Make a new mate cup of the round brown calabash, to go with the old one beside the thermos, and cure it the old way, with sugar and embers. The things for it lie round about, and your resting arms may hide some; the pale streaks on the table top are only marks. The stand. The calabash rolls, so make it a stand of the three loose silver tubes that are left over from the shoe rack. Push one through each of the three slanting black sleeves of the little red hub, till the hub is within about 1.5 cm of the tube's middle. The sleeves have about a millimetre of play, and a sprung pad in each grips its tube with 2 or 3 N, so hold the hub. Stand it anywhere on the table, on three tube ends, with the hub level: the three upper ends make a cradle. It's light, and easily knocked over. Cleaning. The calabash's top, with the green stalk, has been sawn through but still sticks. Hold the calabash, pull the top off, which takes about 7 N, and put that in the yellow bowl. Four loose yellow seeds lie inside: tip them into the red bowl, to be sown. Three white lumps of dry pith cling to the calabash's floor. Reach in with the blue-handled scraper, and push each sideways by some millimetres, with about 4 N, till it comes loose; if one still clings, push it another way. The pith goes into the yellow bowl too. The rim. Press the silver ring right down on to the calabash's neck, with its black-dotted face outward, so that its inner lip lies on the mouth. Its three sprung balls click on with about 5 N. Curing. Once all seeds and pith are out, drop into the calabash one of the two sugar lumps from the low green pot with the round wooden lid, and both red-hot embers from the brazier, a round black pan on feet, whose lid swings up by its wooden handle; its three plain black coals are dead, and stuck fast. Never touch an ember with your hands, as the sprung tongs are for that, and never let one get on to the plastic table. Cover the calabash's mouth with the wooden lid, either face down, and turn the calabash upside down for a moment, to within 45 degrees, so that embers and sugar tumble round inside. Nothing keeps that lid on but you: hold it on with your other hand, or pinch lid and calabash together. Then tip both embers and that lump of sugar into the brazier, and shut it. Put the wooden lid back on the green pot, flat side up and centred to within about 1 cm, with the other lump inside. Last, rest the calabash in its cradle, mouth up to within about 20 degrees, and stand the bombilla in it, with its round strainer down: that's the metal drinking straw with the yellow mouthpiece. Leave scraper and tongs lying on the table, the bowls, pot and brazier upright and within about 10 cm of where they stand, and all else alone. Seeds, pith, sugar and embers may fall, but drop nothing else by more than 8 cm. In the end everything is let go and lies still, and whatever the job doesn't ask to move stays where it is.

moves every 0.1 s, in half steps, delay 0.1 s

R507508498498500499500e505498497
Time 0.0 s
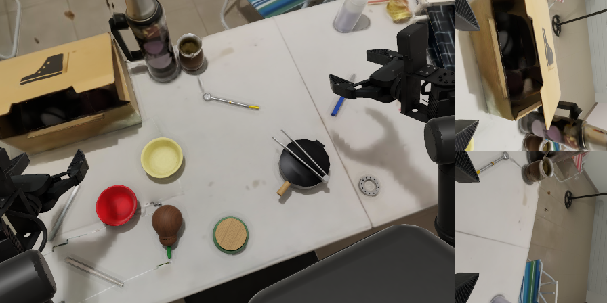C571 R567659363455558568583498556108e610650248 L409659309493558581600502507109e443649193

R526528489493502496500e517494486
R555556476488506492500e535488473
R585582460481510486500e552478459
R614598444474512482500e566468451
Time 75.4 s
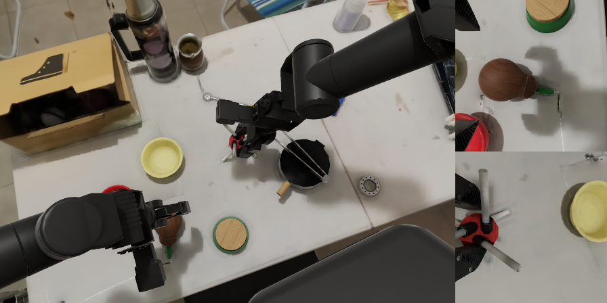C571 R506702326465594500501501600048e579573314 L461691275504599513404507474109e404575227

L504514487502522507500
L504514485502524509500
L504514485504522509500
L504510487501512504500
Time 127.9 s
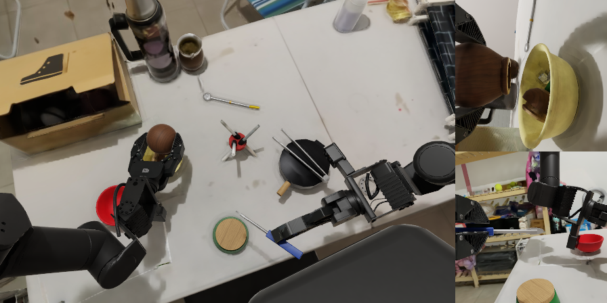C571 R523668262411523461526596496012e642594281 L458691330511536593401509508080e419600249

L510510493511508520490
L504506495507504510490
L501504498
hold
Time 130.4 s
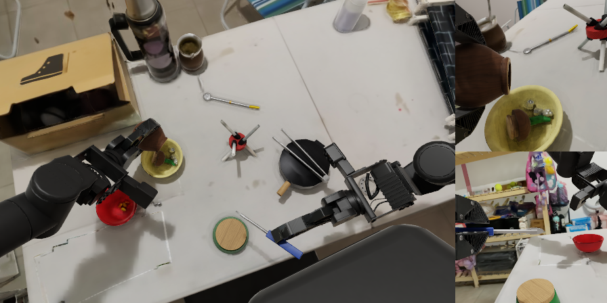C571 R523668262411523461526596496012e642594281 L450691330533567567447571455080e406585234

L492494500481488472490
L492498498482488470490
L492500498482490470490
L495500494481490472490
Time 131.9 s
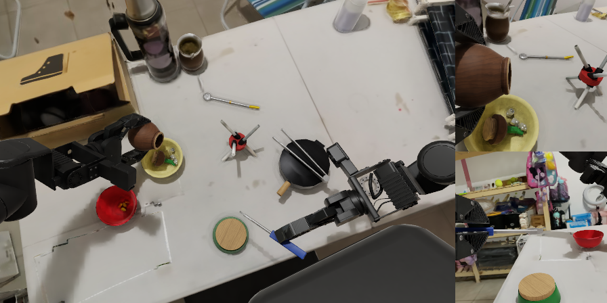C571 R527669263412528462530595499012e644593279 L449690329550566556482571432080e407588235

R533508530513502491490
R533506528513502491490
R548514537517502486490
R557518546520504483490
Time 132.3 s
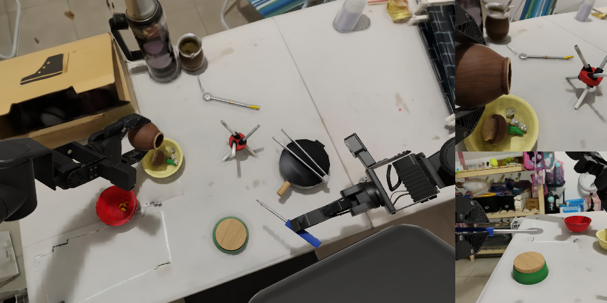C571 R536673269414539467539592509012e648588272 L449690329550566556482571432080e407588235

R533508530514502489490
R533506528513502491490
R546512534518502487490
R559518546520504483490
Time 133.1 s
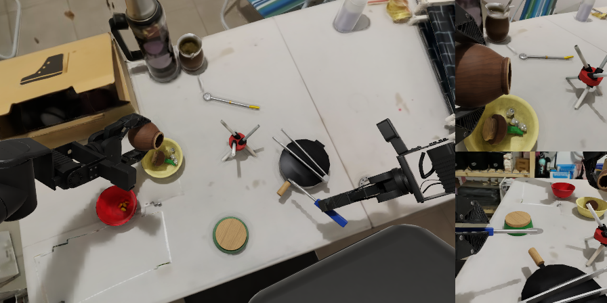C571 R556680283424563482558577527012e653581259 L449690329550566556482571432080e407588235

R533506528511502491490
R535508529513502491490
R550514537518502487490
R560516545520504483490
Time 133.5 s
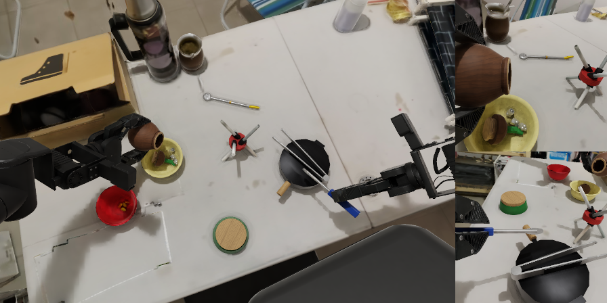C571 R564682287429570488563570533012e655580255 L449690329550566556482571432080e407588235

R533508528512502489490
R533508528513502491490
R550514537518502487490
R561518543520504483490
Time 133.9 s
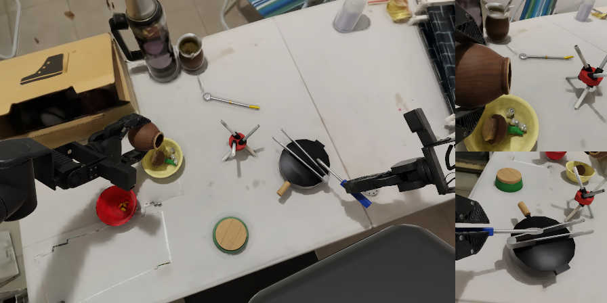C571 R575686295437578499571558540012e655578250 L449690329550566556482571432080e407588235

R534510527512502489490e503506482
R534512527511502491490e503508484
R549518539517504486490
R562522545520506483490
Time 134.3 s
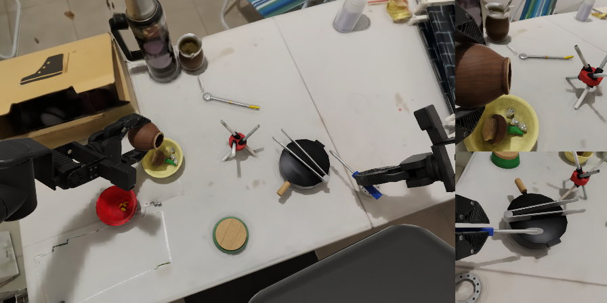C571 R584689301445583508577547544012e656578247 L449690329550566556482571432080e407588235

R538512526511502491490
R537514523511502491490
R551522533517502484490
R562526537518504482490
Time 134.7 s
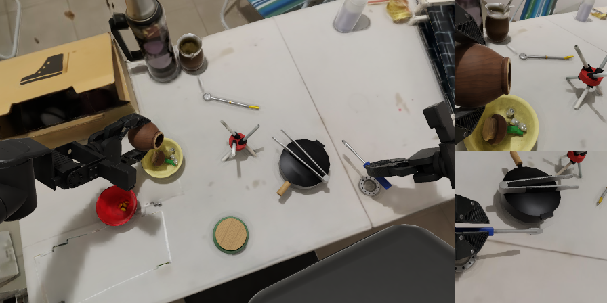C571 R591692307451586517580536547012e656578245 L449690329550566556482571432080e407588235

R539516522509504490490
R541516522509504490490
R553520532515504486490
R562526537518504482490
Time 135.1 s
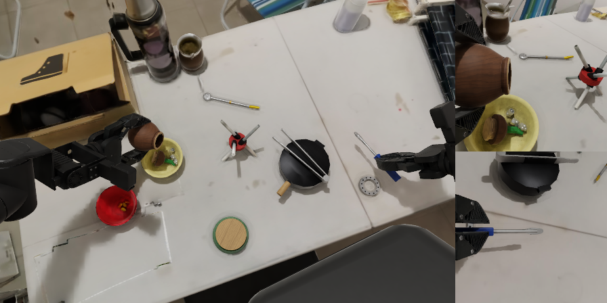C571 R601695313460588527584524549012e656578244 L449690329550566556482571432080e407588235

R540518520512502489490
R536524519509502490490
R544534527512502487490
R547536526512502487490
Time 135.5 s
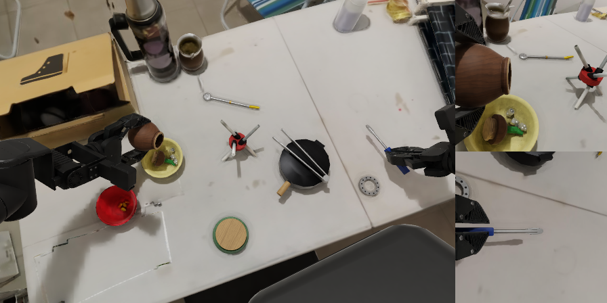C571 R610700319469588536587511549012e656579245 L449690329550566556482571432080e407588235

R527522514507502492490
R517524507504502495490
R513528512505500497490
R514532508503500497490
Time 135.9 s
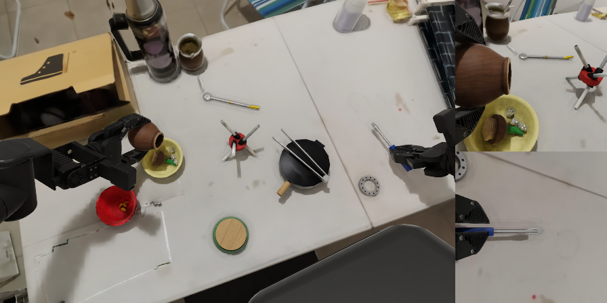C571 R616706322474587542588503548012e656581249 L449690329550566556482571432080e407588235

R512526508503500497490
R508516507
R505514504
R501514504
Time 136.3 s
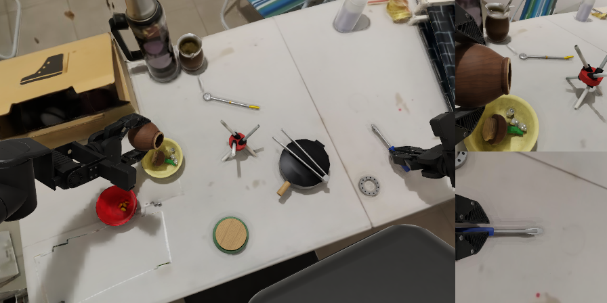C571 R618710323475587543588501548012e655582252 L449690329550566556482571432080e407588235

R499516502
R501514502
R503514503
R503510503
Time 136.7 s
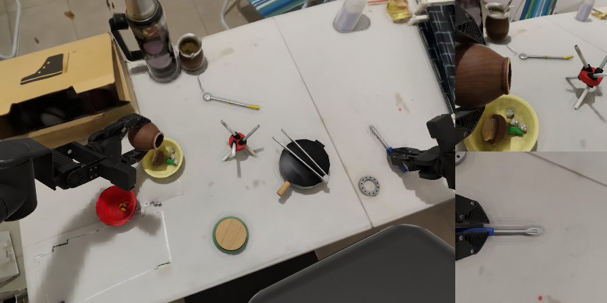C571 R617712323475587543588501548012e655583254 L449690329550566556482571432080e407588235

R501506502
hold
hold
hold
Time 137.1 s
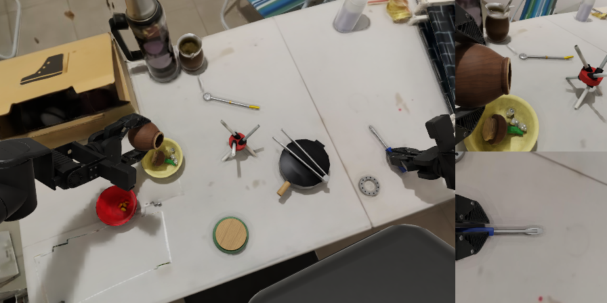C571 R617713324475587543588501548012e654584256 L449690329550566556482571432080e407588235

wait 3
R502500501501500498525
R502500501501500498525
R500500500500500500521
R498500499500500500509
hold
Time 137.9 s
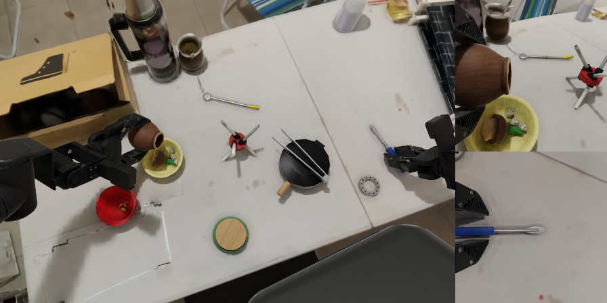C571 R618713324476587543588501548035e654584256 L449690329550566556482571432080e407588235

hold
hold
hold
R494472484496502499540
R491444468493504496540
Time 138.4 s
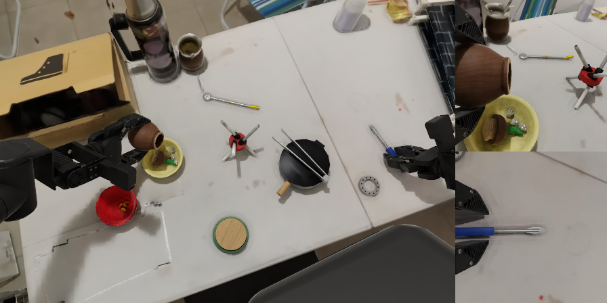C571 R617713322476587542588501548041e655583254 L449690329550566556482571432080e407588235

R477442464489508495540
R464458458485510494526
R469476470490506497515
R468488468488506497507
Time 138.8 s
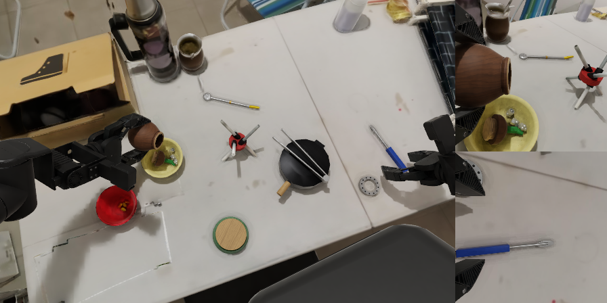C571 R612704313482592535590502543088e656580247 L449690329550566556482571432080e407588235

R467496455482510491500
R456494458483506493500
R468492480492502498500
R477494485494502498500
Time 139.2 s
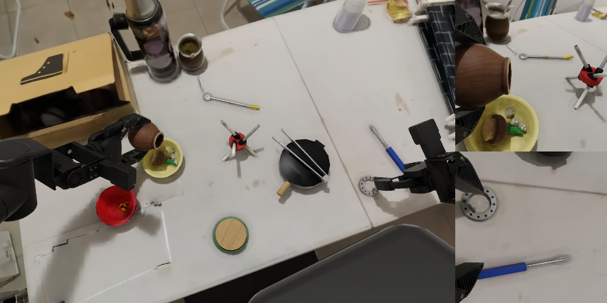C571 R606704305489596525593501537090e656580249 L449690329550566556482571432080e407588235

R480496482492504498500
R478496483492504498500
R483496487495502496500
R484496489496502499500
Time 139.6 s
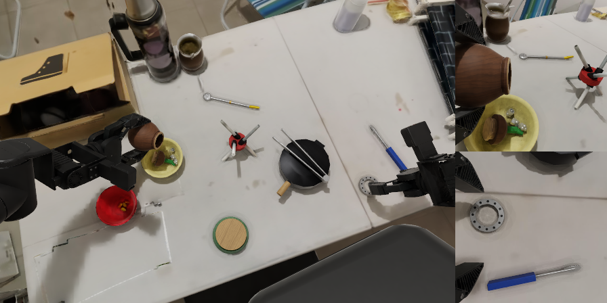C571 R603703300492598520594501534090e655581251 L449690329550566556482571432080e407588235

R486498492496502499500
R488498492496502499500
R486498492496500499500
R490498491496502499500
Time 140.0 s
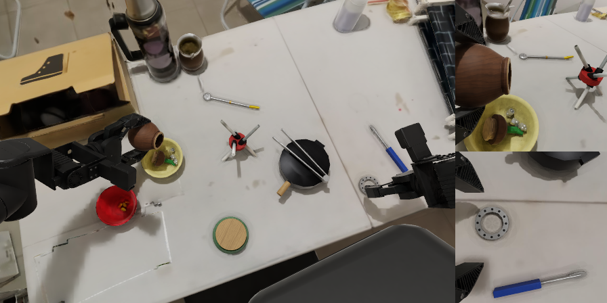C571 R601703298493598517595501533090e655581253 L449690329550566556482571432080e407588235

R491498495
R496498501
R497498503
hold
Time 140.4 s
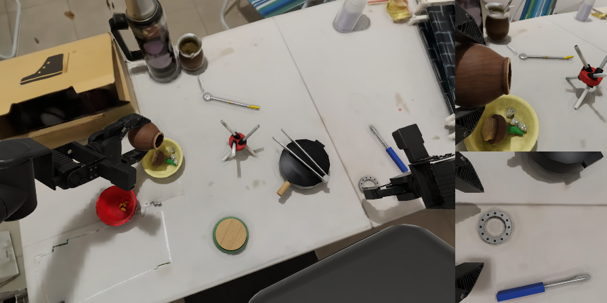C571 R600703297494599516595501532090e655582255 L449690329550566556482571432080e407588235

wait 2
R492528506501500498478
R485558508501500498478
R492552498499498498482
R500540494497498497493
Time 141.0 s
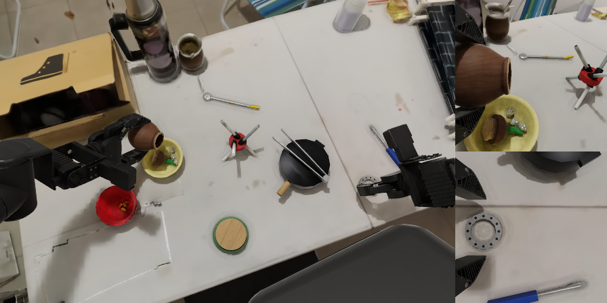C571 R598709299494598517595500532072e653584261 L449690329550566556482571432080e407588235

R500538500
R500532500
R506524495
R505512497500500500460
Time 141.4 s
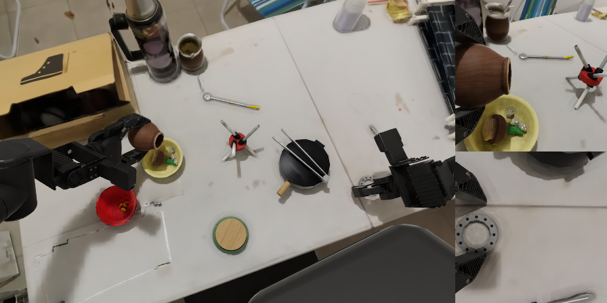C571 R597715300495598516595500532068e651587267 L449690329550566556482571432080e407588235

R505506497500500500460
R509502498501500498460
R500500500500500500500
R500500500500500500500
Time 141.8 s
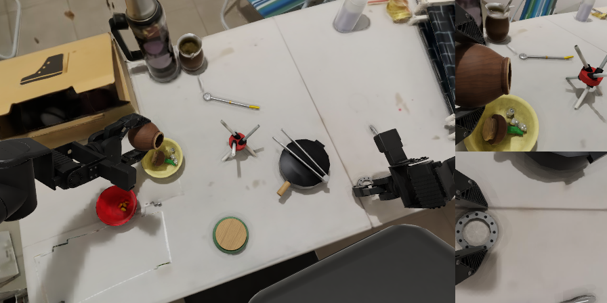C571 R596715299494598516595500533055e651587267 L449690329550566556482571432080e407588235

hold
R503500503500500500514
R512464501500500500460
R520426504501500498460
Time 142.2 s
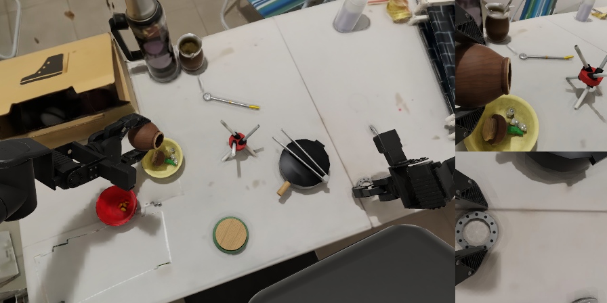C571 R596713298494599515594501533055e651586266 L449690329550566556482571432080e407588235

R512442510504502501460
R500478513504502501460
R499498502500500500460
hold
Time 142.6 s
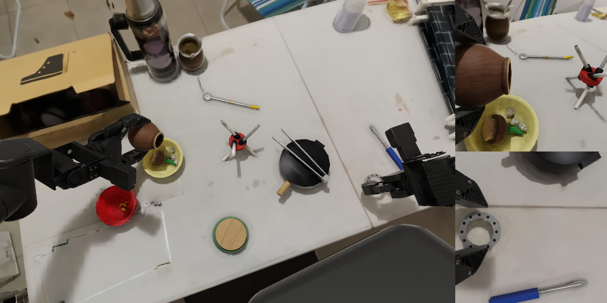C571 R598705299494599516595500533055e654583258 L449690329550566556482571432080e407588235

hold
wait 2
R481478507505496504490 L506494500496500499490
R461454512508492509490 L513488500493498496490
R450442515507490510490 L518480501492500493490
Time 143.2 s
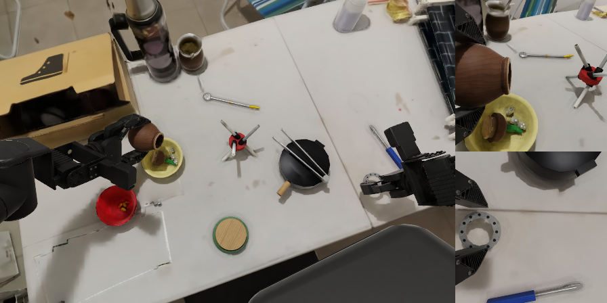C571 R596703299492598517594502535055e654583258 L449690329550567555483569430080e407588235

R472464511504494507490 L514486502495500496490
R469466512506492508490 L511486505495500496490
R459458511508490509490 L514484502493500496490
R446448515509488511490 L517480505491500495490
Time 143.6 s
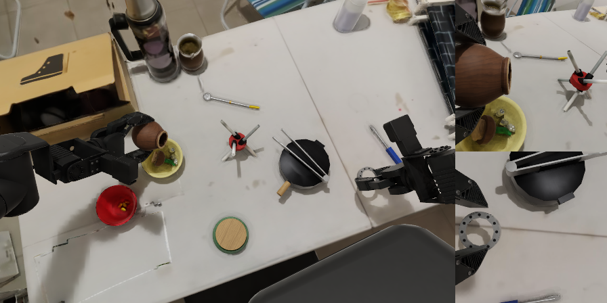C571 R588694301485597520591506541055e655582255 L452687328552569551486566426080e407587236

R444452515509488513490 L517480505492500493490
R441456518509486513490 L520480504492500493490
R441460516509486511490 L513482504491498495490
R437464517511486514490 L515480504491500495490
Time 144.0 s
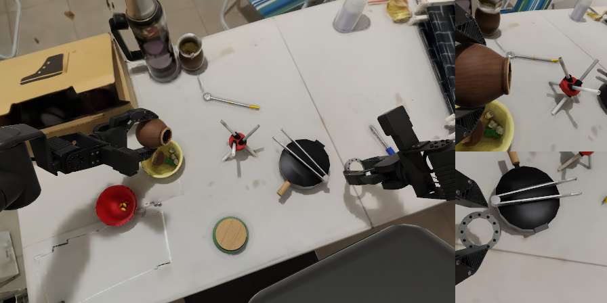C571 R577685304475594524586511550055e655582255 L456684328555570546489561421080e408586237

R432468518511484514490 L518482503492500493490
R432470518511484514490 L518482503493500494490
R457482511506490508490 L510488503
R460482509506492508490 L512486503495500496490
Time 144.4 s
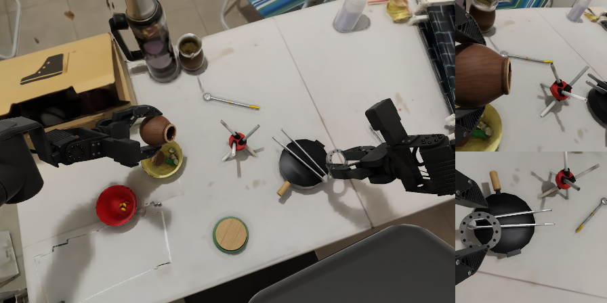C571 R564679308464589527579514559055e654582259 L459681329557570542492556418080e409585239

R444476513509488513490 L516484501491500495490
R431470515510484515490 L518480503491500495490
R460482509506490508490 L509486505
R459482511506490508490 L512488503495500496490
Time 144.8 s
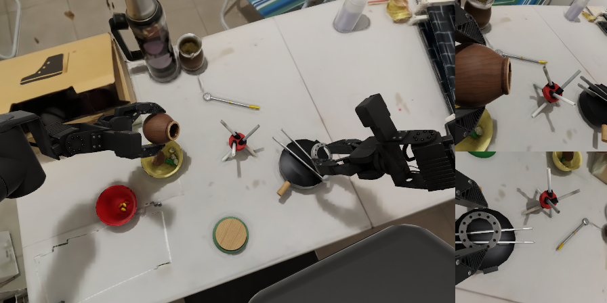C571 R554675310455584529573517566055e652583263 L462679329560571538494551414080e409584240

R444476513509488511490 L514486502493500496490
R434470518511486514490 L515482504493500494490
R460482509506490508490 L509486505
R461482514506490508490 L508488502495500496490
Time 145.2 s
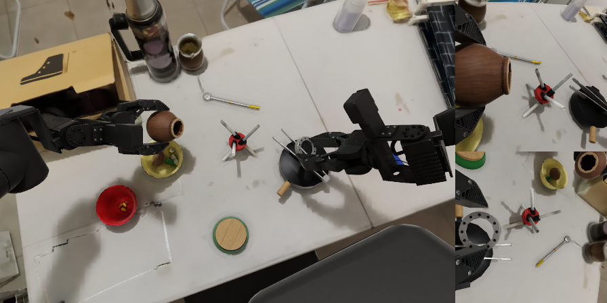C571 R542670312445579529565518574055e650584269 L465676329562570534496547412080e410583241

R446476515507488512490 L513486500491500495490
R434470520511486514490 L515482504491498495490
R463484512506492508490 L509488505
R461484512506490508490 L512488503495500496490
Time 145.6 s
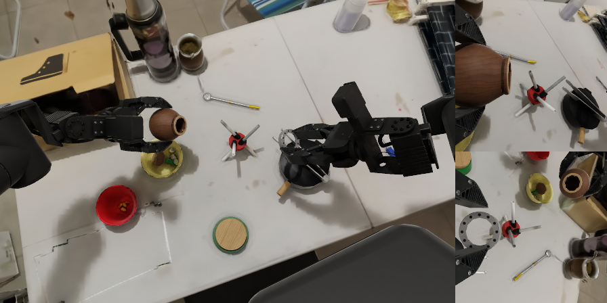C571 R533665315438573528558519580055e647584275 L467674329564570531498542409080e411583242

R447478516509488511490 L516486501491500495490
R434470518511486514490 L516482503491500495490
R461484512506492508490 L508488502
R461484512506490508490 L510488503497500497490
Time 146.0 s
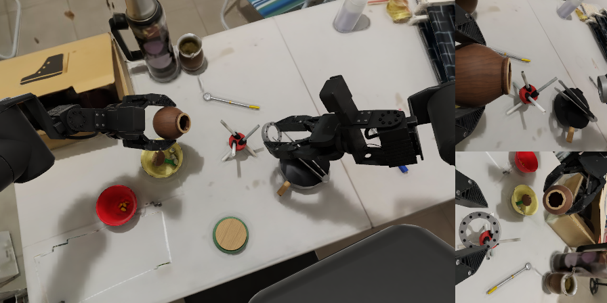C571 R523661317430567526549518585055e643585281 L470672328566570527499537407080e411582243

R446476515507486512490 L512486501493498496490
R434472518511486514490 L516482503491500495490
R463484512506492508490 L512488503495500496490
R462486508504490507490 L509488505495500496490
